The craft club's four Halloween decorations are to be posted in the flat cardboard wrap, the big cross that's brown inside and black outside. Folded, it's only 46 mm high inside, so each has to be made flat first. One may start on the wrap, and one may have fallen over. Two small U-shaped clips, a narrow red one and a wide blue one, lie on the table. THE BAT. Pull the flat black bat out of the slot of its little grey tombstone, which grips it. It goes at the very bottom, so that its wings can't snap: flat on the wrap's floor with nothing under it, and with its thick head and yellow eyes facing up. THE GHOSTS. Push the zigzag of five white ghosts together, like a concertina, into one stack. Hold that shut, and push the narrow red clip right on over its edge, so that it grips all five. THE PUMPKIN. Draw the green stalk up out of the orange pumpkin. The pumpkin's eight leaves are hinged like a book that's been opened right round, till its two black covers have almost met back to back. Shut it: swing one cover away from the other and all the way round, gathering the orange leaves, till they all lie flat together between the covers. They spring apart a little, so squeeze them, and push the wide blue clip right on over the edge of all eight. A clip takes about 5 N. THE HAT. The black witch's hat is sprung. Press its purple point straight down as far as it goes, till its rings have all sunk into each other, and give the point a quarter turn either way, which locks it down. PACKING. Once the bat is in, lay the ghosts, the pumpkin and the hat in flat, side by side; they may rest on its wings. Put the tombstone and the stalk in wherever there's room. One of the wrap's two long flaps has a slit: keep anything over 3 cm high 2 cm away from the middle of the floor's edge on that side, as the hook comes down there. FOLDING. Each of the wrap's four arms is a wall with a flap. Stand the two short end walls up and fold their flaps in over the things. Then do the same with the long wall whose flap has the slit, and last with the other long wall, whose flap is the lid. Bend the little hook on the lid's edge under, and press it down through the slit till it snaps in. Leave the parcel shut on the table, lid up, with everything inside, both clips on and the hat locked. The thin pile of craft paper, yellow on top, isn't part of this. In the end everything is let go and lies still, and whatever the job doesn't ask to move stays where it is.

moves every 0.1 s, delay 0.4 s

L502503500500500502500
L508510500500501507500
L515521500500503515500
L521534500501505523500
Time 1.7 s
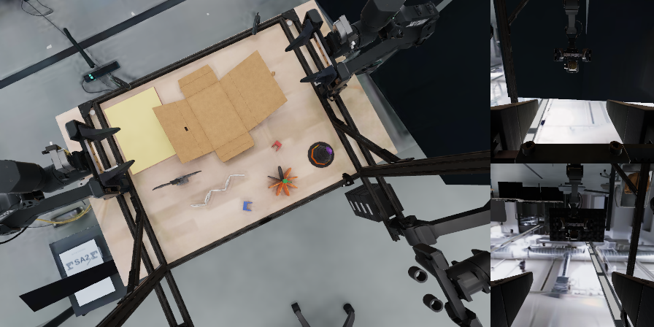C585 R529624321410505458542502409080 L430624272589501545455500589080

L525544496503507530500
L525552491505510536500
L522558487507513540500
L516562483509516544500
L510562479511520546500
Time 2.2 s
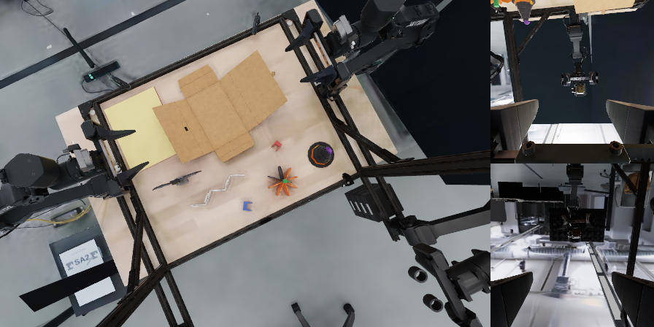C585 R529624321410505458542502409080 L438636271588526539463487592080

L502560477513523547500
L495554476514527547500
L490548477514529547500
L486541480514529544500
L484533483513528541500
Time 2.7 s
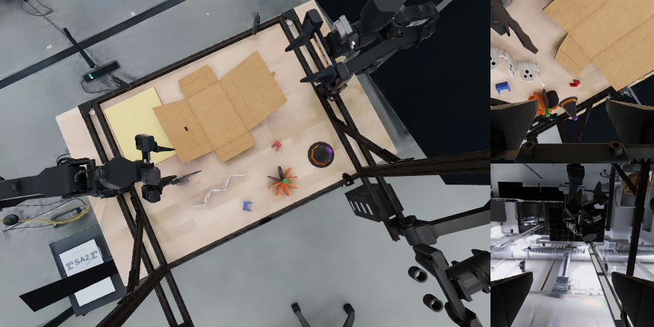C585 R529624321410505458542502409080 L446667263554580526514461591080

L484525485511527537500
L486517488510525533500
L489512491508520527500
L493508494506515520500
L496504497504509512500
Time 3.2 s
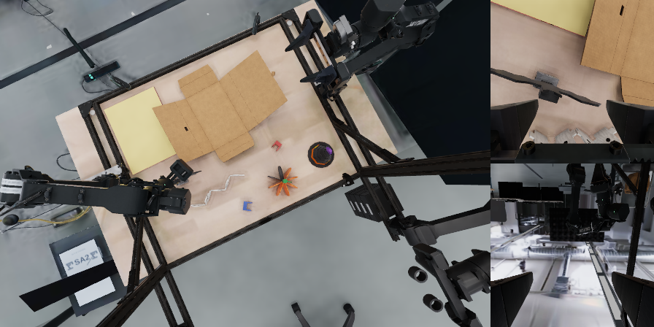C585 R529624321410505458542502409080 L439686253500594533578479559080

L498502499502504504500
hold
hold
hold
hold
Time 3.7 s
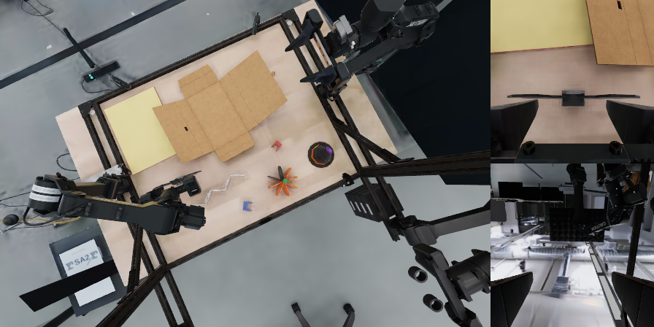C585 R529624321410505458542502409080 L437690250482588544593500538080

L500503501506500503468
L500505502512499505468
L500507502514499506480
L501508502513500505500
L500510501508500503500
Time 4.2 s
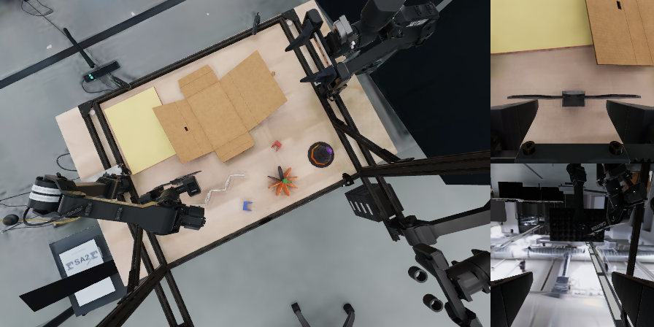C585 R529624321410505458542502409080 L436690250481587546593500538069

L500510500
L500510500
L500506500500500500489
L500502500500500500489
L500500500500500500493
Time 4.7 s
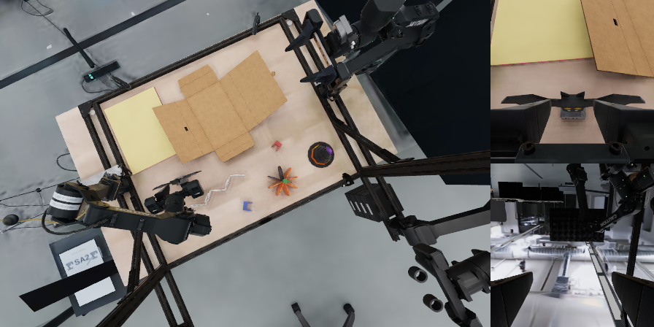C585 R529624321410505458542502409080 L436694251475576560592500538049

hold
hold
hold
L500500500500500500462
L500500500500500500462
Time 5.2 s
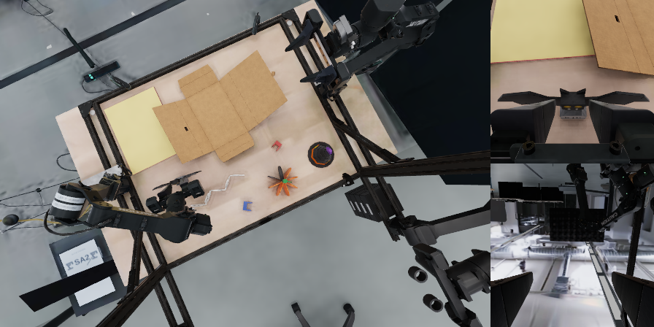C585 R529624321410505458542502409080 L436696251476576560592500538038

L500500500500500500475
L500500500500500500475
L500500500500500500475
L500492500496500498490
L500484500492500497490
L500479499490500496490
L500479499491500497490
L500487500495500498490
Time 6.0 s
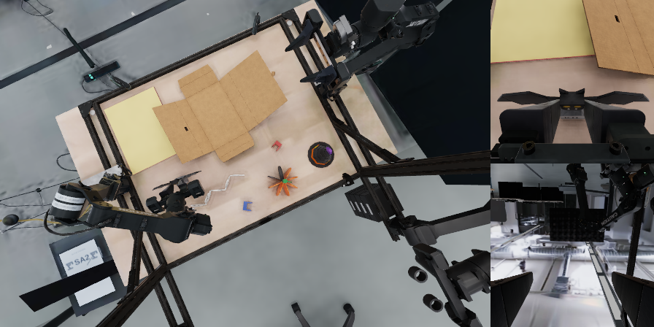C585 R529624321410505458542502409080 L437696251476577559592499538026

L500495500
hold
hold
L501500502499498498490
L504500506496492494490
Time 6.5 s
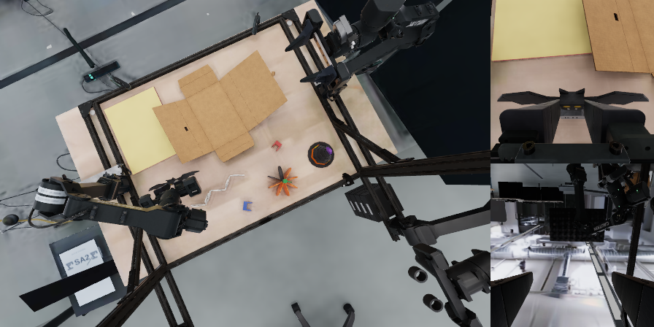C585 R529624321410505458542502409080 L437688251479585549592500538026

L507501513492484490490
L511500521490477485490
L515497528489472480490
L517493534488470477490
L516489538489469476490
L514485541491471475490
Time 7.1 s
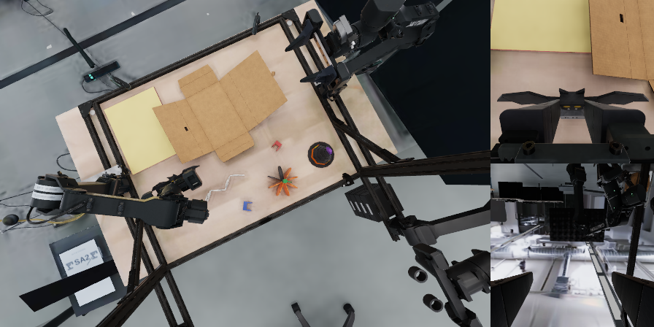C585 R529624321410505458542502409080 L438688254481590540585495552026

L511483542493473476490
L508483538495477479490
L504485530497483484490
L502489519498490490490
L501495508499497496490
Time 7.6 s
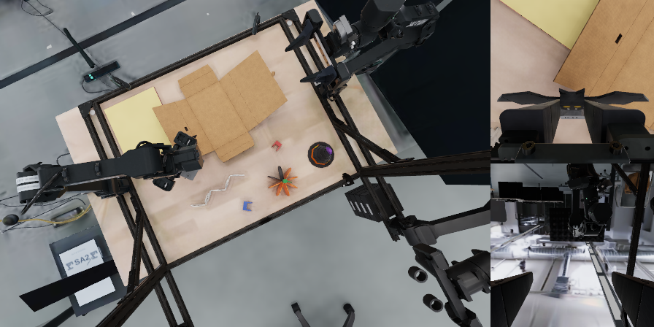C585 R529624321410505458542502409080 L445683273504598519542482589026

L501499502
hold
hold
hold
L501501501500499500490
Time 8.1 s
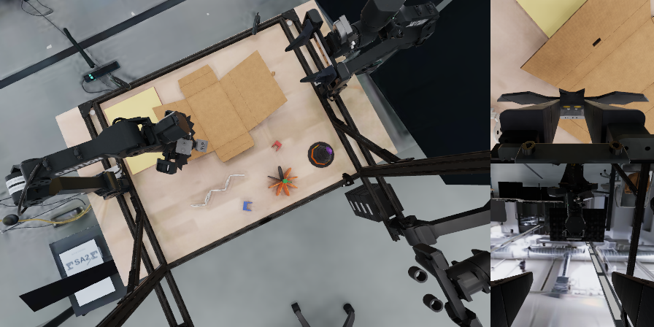C585 R529624321410505458542502409080 L446678284519597517519480596026

L504504503500498498490
L508508507500496496490
L511512511499493494490
L514515515499491492490
L515518518499490490490
L516521520499489489490
L516523523499488488490
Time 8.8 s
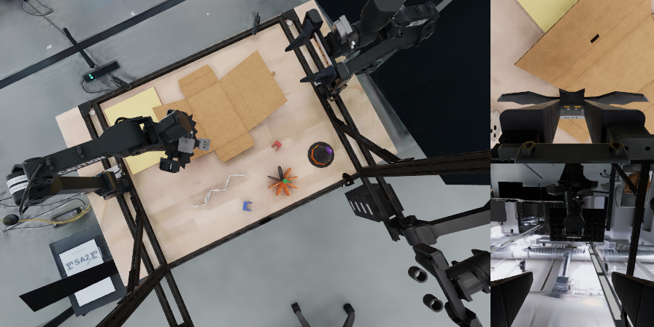C585 R529624321410505458542502409080 L449681286523596518513479597026

L514523525498488487490
L512523525498488486490
L510522525498487486490
L508521525499487486490
L505518525499488485490
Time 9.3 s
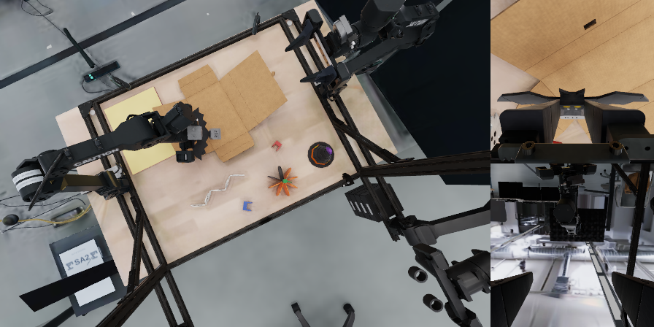C585 R529624321410505458542502409080 L457692297537590522490480598026

L502517523499489486490
L500515520498490487490
L497513518499491487490
L497510516499491488490
L495509514499492489490
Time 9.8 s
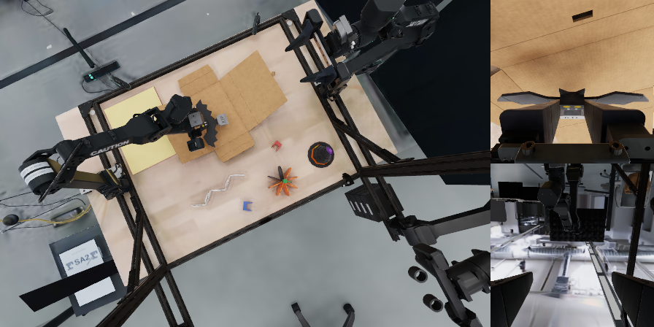C585 R529624321410505458542502409080 L460702309553579530466488593026

L495506511500494491490
L495505508500495493490
L497503506500497495490
L497502504499498497490
L499501501
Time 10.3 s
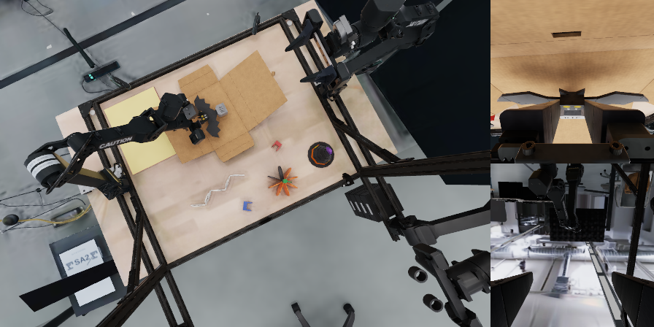C585 R529624321410505458542502409080 L458707316563568537451498587026

hold
hold
hold
hold
R498501499
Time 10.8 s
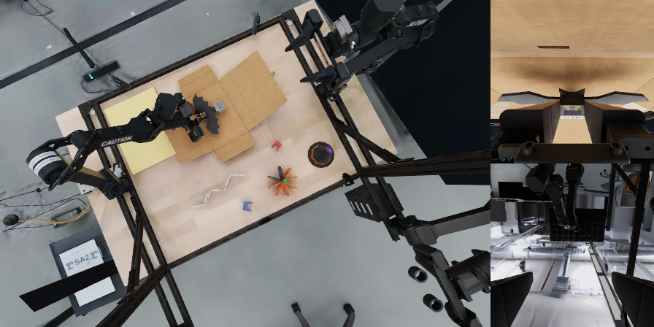C585 R529624321410505458542502409080 L457708318565566539448500586026

R493504498502500498500
R485509496504500496500
R477514494506501494500
R470519492508501492500
R465524492509500490500
R460530494509500489500
R457537495509500488500
R456543497509500487500
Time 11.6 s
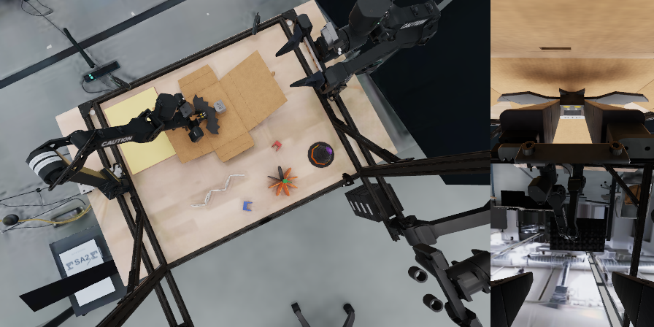C585 R521628319410514459542505409080 L457708318565566539448501586026

R456549501509499485500
R457553504508499485500
R460557507507499485500
R465560508506498485500
R469560511505498486500
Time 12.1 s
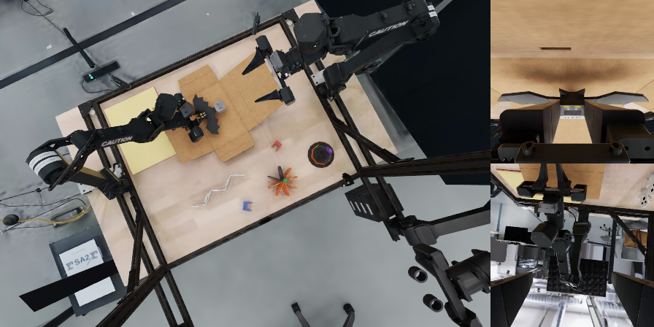C585 R498650317417543465544511411080 L457708318565566539448501586026

R474560513504499486500
R480558513503499487500
R486554513502499488500
R490547511501499490500
R493538510500499492500
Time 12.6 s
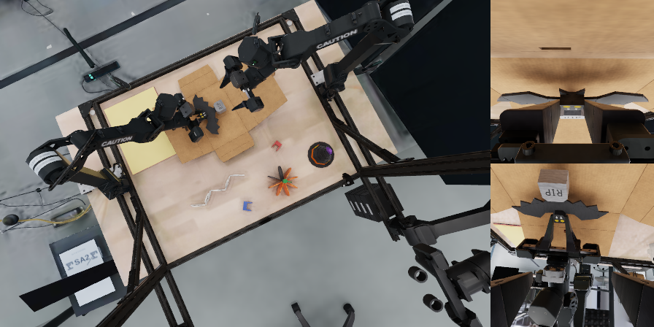C585 R481680322432567469548508413080 L457708318565566539448501586026

R496528507500499494500
R498516504500499497500
R499507502
hold
hold
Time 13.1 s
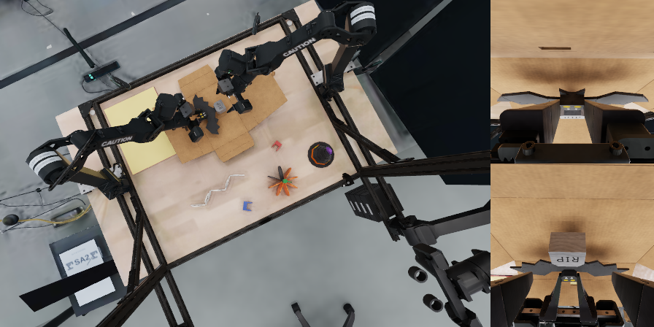C585 R477702328445577469550501414080 L457708318565566539448501586026

hold
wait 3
R497504500499501501486
R493510499498501502486
R493510499498501502491
R494509498
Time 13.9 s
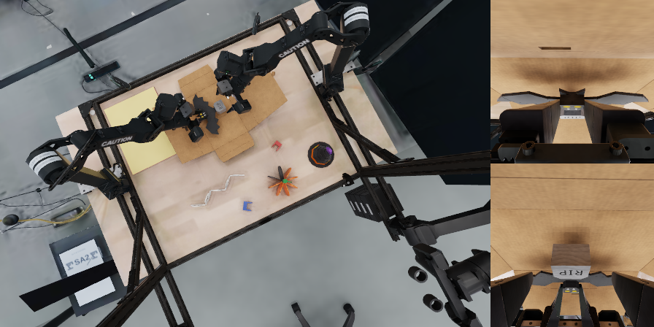C585 R476704328445578469551501414080 L457708318565566539448501586026

R494509497
R494507498499500501500
R493506498
R494506498
R495506497
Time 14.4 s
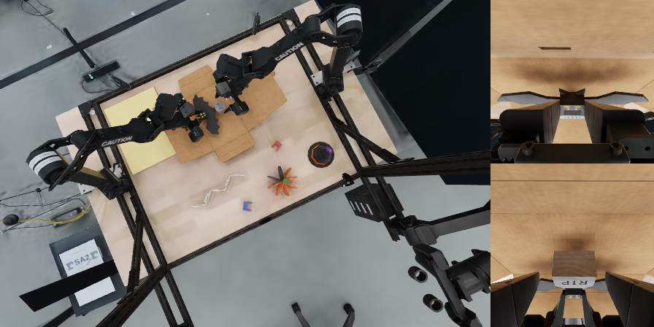C585 R474709327444576468550500413067 L457708318565566539448501586026

R496504498
R498501500500500500487
R499500500500500500487
R500500500500500500492
hold
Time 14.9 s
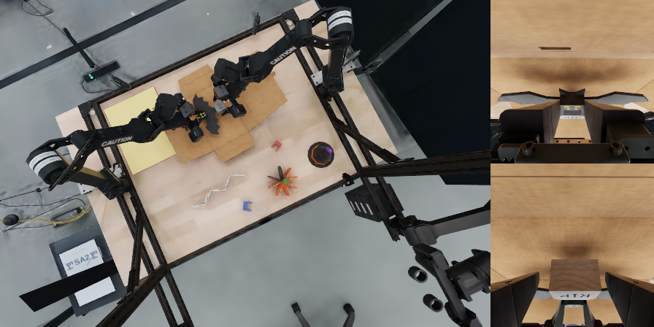C585 R471712326443575467550500414067 L457708318565566539448501586026

hold
hold
R500500500500500500460
R500500500500500500460
R500500501500501500460
R500500500500501500460
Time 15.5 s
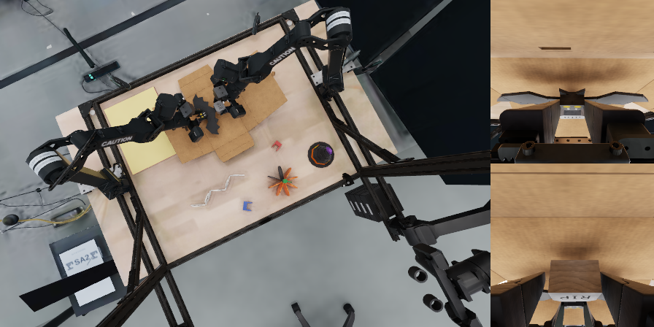C585 R471712326443575467550500414054 L457708318565566539448501586026

R500500500500500500460
hold
hold
R502500501
R504500502
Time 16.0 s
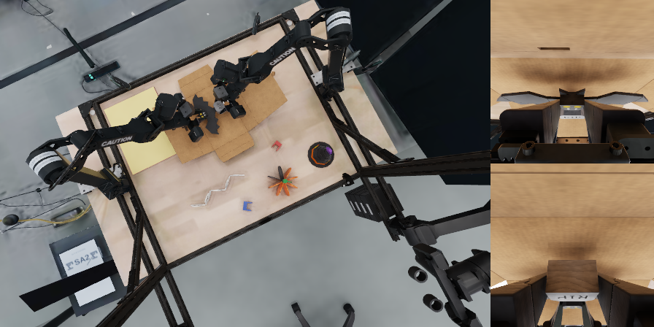C585 R471712325443575467550500413042 L457708318565566539448500585026

R506501504
R506502503
R505502503
R505501502
R504501503
R504501503
R504500502
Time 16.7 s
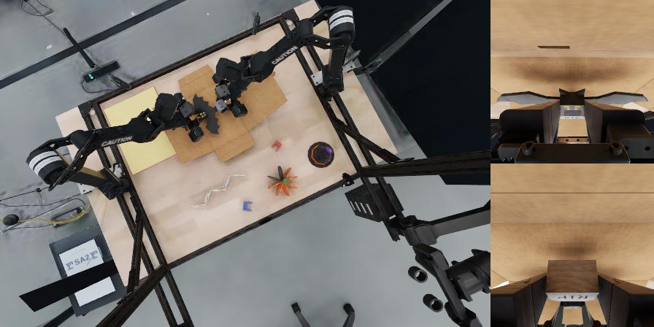C585 R473712327443575467550500413042 L457708318565566539448500585026

R503499501
R503500501
R503501502
R504501502
R504500501
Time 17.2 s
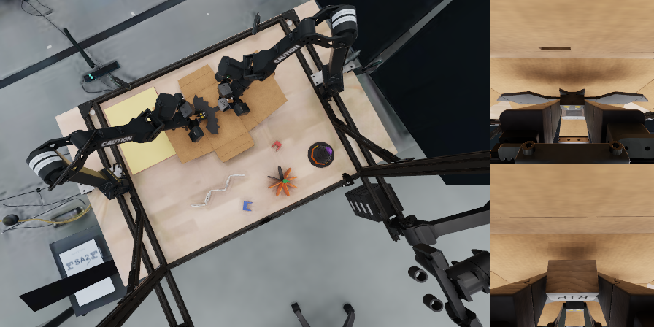C585 R475712328443575467549500413042 L457708318565566539448501586026

R504500501
R503500501
hold
hold
hold
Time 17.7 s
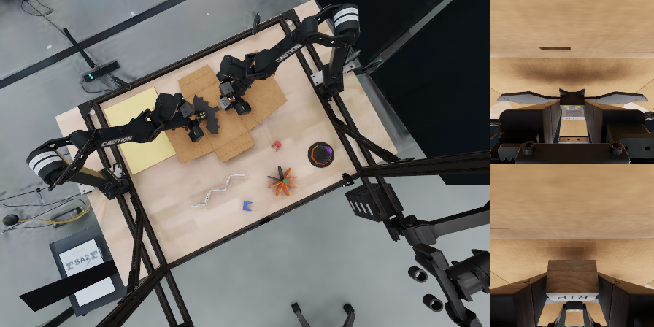C585 R477712329443575467549500413042 L457708318565566539448500586026

hold
R503499494 L500501500
R506499489 L500502500
R508499487501500499490 L500503500
R508499488 L500504500
R508499488 L500504500500500499490
R508500488 L500504500
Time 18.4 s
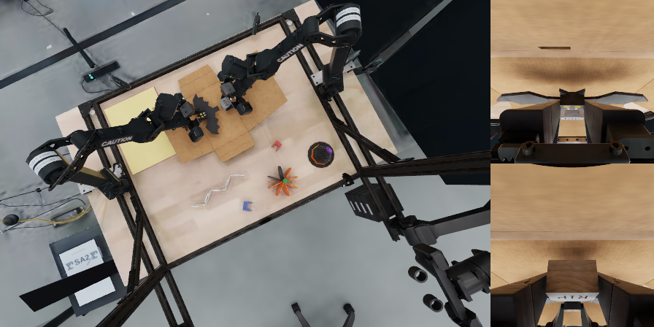C585 R478712327443575467550500414042 L457708318565565539448500586026

R508499488 L500504500
R505499491 L501503500
R505499491 L501503500
R506499490500500499490 L500503500
R509499487 L500503500501500500490
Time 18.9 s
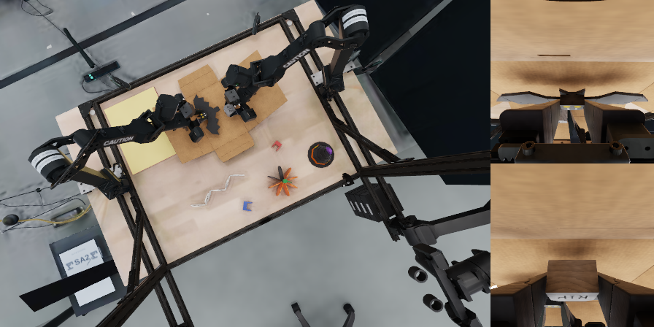C585 R482711321444576468550500413042 L457709318566565539448501586026

R508499487 L500504500
R508499487 L501504500
R508499488 L500504500
R508499488 L500503500
R506500491 L500503500
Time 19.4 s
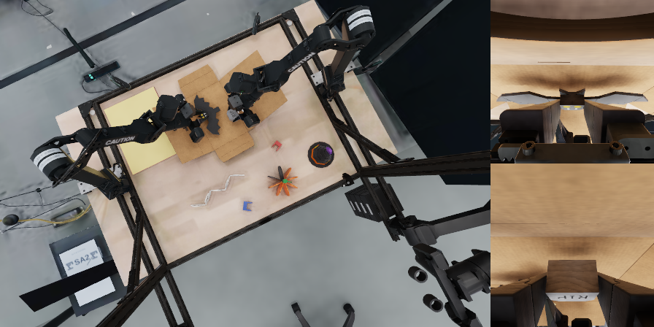C585 R486711316444577468550500414042 L458711318566564539448501586026

R506500491501500499490 L501504500500500499490
R507500489 L501506500
R508501487 L501507500
R505501491 L501505501501500500490
R503503495 L501502500
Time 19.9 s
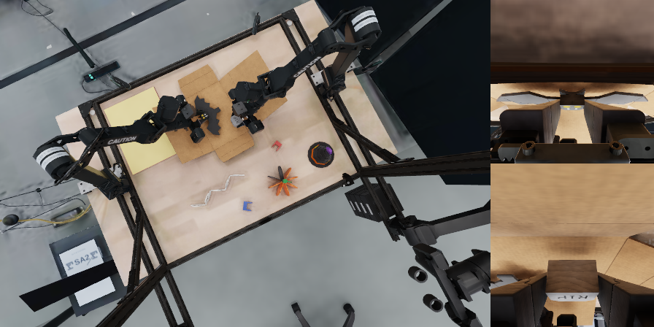C585 R489710310444577468550500414042 L458712318566564539448500586026

R502505497
R501510498
R500513499
R500509500
R500503500
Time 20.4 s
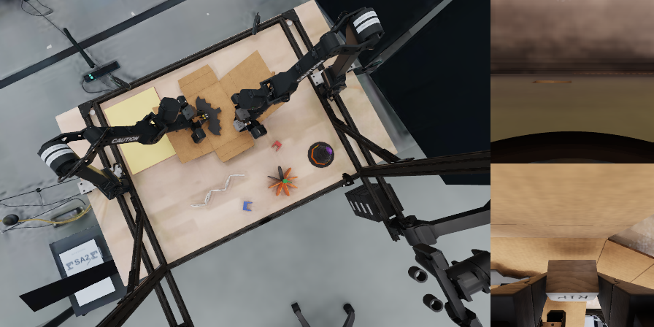C585 R492712306445577469550501414042 L458714318567563540448500586026

R500501500500500499515 L500501500500500500517
R500501500500500499515 L500500500500500500517
R499500501500500500513 L500500501500500500515
hold
hold
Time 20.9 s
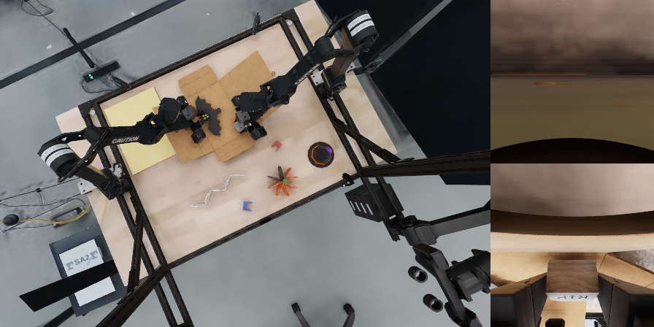C585 R492715306445577469550501414042 L458714318567563540448500586027

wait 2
R507483503 L493486496
R511466506 L487471493
R510465503500501500500 L487466487499502501500
R507472498500502499500 L489468483498504502500
R505471485501507497500 L493468474496509504500
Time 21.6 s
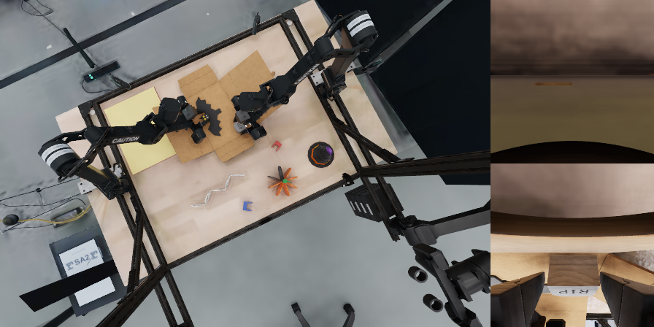C585 R492713306445577468550501414055 L458712318566563540448500586041

R503465474501511494500 L496466468495512506500
R501477481500508496475 L498477475496509505488
R500492494500503499475 L499488487498505502488
R500501501500500500484 L499495494499503501493
L500494494
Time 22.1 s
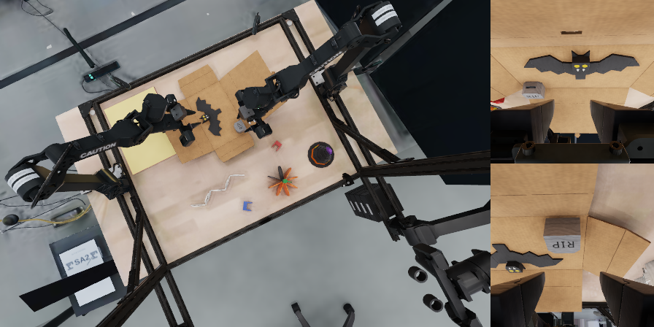C585 R496698303446579473545500411055 L453697310567567533455501589041

L500495495499502501500
L500495495
L500495496499502501500
L499497496
L500497496
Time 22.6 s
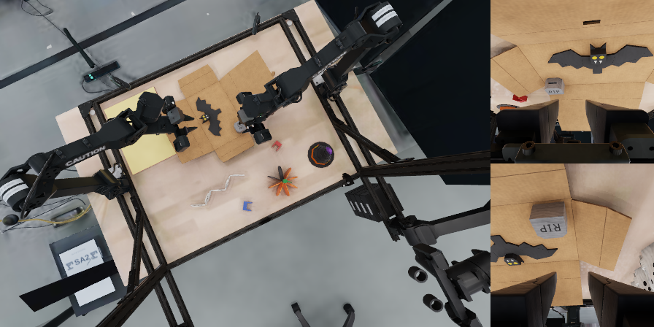C585 R496694301446581476540499408031 L453691304566571525463503593031

L500497496500502500500
L500497496
L499496496499502501500
L499496496
L500496496
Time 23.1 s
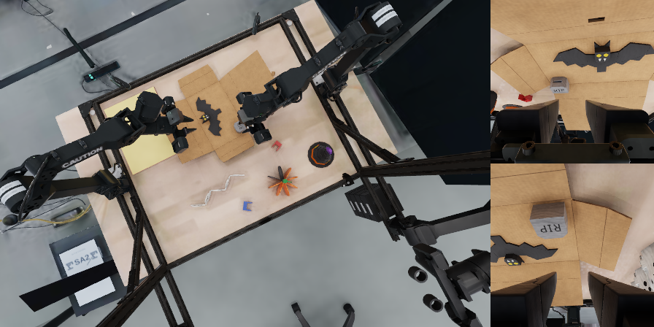C585 R496694301446581476540499408031 L452689302566572522465503593031

L500497497500501501500
L500497497500502501500
L500496497
L500497497
hold
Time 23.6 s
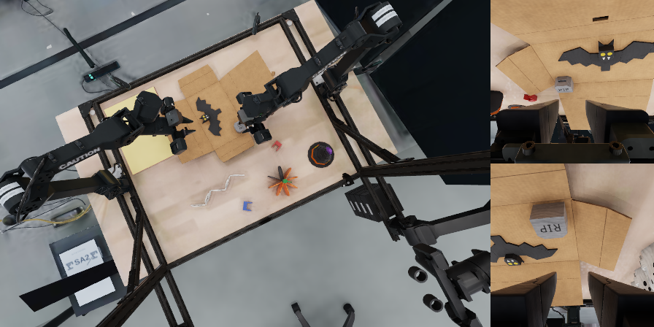C585 R496694301446581475540499408031 L452687300566573520467504594030

hold
hold
hold
R499501496
R498503484501503499500
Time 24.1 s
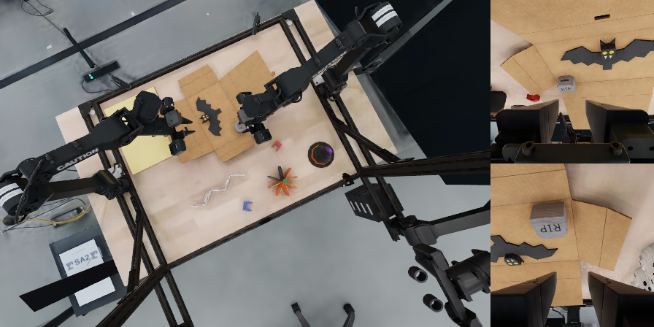C585 R496694301446581475540499408031 L452686299566573520468503595030

R496505468501507498500
R496508455501511499500
R500511445500513500500
R506514439500513502500
R511514439499512503500
R515514444499511504500
R515511455498508505500
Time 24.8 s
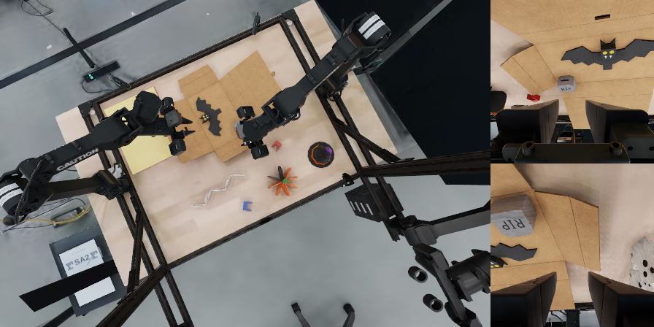C585 R495697286445582482531500405031 L452686299566573520468503595030

R511507472499505504500
R504503489
R500501498
hold
hold
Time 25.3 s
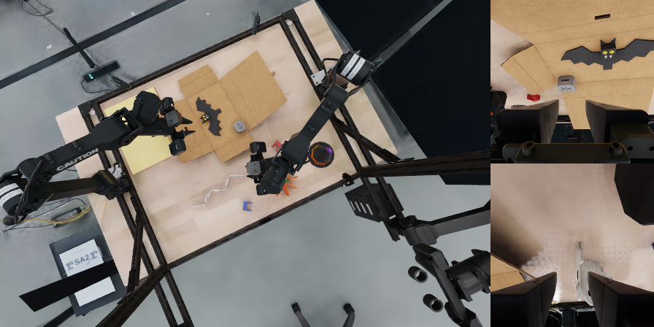C585 R502704259437577491514500401031 L452686299566573520468503595030

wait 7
L501501497499501500500
L504503489499501501500
L508506476498502502500
L510508465498503503500
L510510456498504504500
L508512448498504504500
L505514442499504504500
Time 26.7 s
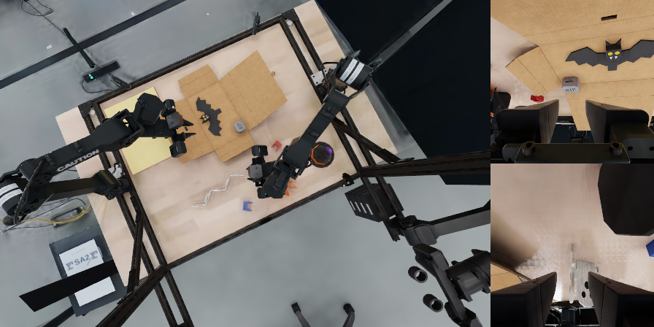C585 R502704258437577492513500401031 L454687295565574517470504595030

L500515440499505504500
L496513439500505503500
L491513440501505502500
L486513442502505502500
L483512448501505501500
